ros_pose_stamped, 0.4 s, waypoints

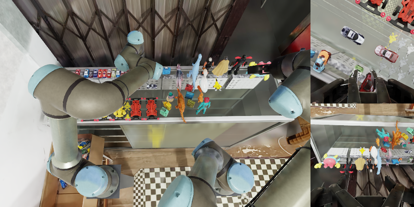R 379 -368 436, 48 0 -88, -1 100 -1, 87. L 622 128 53, -1 0 -100, -48 88 0, 33. Camera -13 55 1033, 40 -2 -92, -2 -100 1
right_pose: {position: {x: 0.3794, y: -0.3678, z: 0.4364}, orientation: {x: -0.006, y: 0.969, z: -0.002, w: 0.249}}
right_gripper: {position: 0.0872}
left_pose: {position: {x: 0.6218, y: 0.1278, z: 0.0533}, orientation: {x: 0.247, y: -0.969, z: 0.001, w: 0.003}}
left_gripper: {position: 0.0326}

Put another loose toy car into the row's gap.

left_pose: {position: {x: 0.5936, y: 0.1411, z: 0.0537}, orientation: {x: 0.458, y: -0.889, z: -0.001, w: 0.002}}
left_gripper: {position: 0.0320}
